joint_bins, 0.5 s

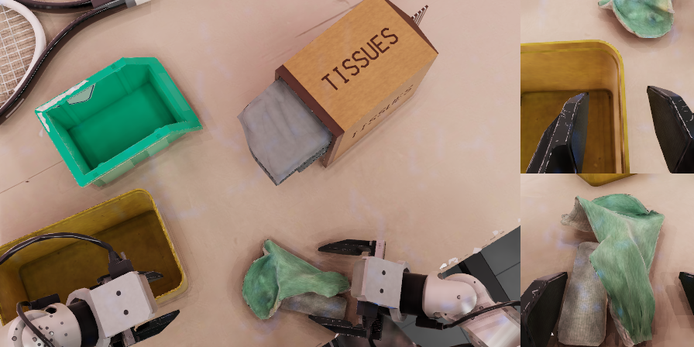R joints 26 -28 13 -33 3 12 35, 166 -55 17, 53 73 -42, 81 -59 -1, 82. L joints -30 69 -26 -6 -29 9 -72, 234 124 81, -2 -75 -66, -100 6 -4, 41. Camera 140 46 840, 22 -11 -97, -45 -89 0

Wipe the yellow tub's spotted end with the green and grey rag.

128 128 127 128 129 129 129 80 128 128 128 128 128 128 128 0
